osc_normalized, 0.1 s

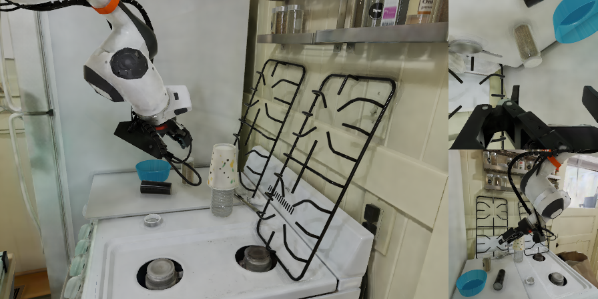R 524 285 195, 46 59 -66, -59 76 27, 73. Camera 255 -537 460, 44 84 -32, 89 -45 5

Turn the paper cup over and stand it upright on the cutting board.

[0.024, -0.059, 0.050, 0.070, -0.091, 0.030, -0.68]
